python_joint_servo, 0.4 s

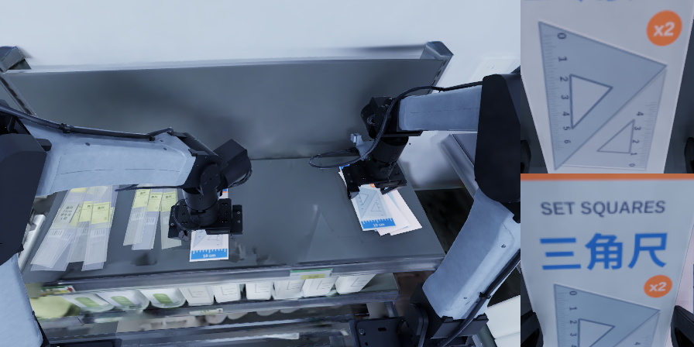R joints 0 107 64 -48 3 -4, 317 -321 19, 0 -5 -100, 6 -100 5, 80. L joints -48 112 72 -51 0 -48, 227 57 17, -2 1 -100, -1 -100 -1, 97. Camera -58 -19 588, 62 -6 -79, -7 -100 2
right.servo_j([-0.007, 1.862, 1.123, -0.834, 0.049, -0.063])
right.gripper.move(0.080)
left.servo_j([-0.841, 1.960, 1.255, -0.886, 0.003, -0.830])
left.gripper.move(0.097)

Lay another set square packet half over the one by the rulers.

right.servo_j([0.043, 1.809, 1.177, -0.959, 0.028, -0.009])
right.gripper.move(0.075)
left.servo_j([-0.820, 1.879, 1.325, -1.035, 0.003, -0.808])
left.gripper.move(0.098)
